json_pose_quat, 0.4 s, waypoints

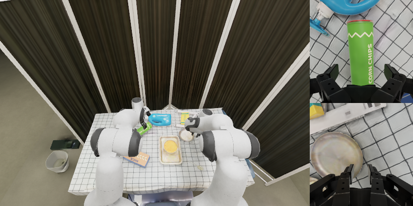R 537 -296 72, 3 7 -100, -46 -88 -8, 28. L 615 170 112, 2 -1 -100, -79 -62 0, 85. Camera -84 26 1127, 69 2 -72, 0 -100 -2
{"right": {"position": [0.537, -0.296, 0.072], "rotation": [0.038, -0.970, 0.239, -0.008], "gripper": 0.028}, "left": {"position": [0.615, 0.170, 0.112], "rotation": [0.003, 0.900, -0.437, 0.010], "gripper": 0.085}}

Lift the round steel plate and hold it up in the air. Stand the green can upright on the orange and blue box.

{"right": {"position": [0.540, -0.295, 0.067], "rotation": [0.044, -0.971, 0.237, -0.010]}, "left": {"position": [0.612, 0.170, 0.113], "rotation": [0.000, 0.905, -0.425, -0.005]}}
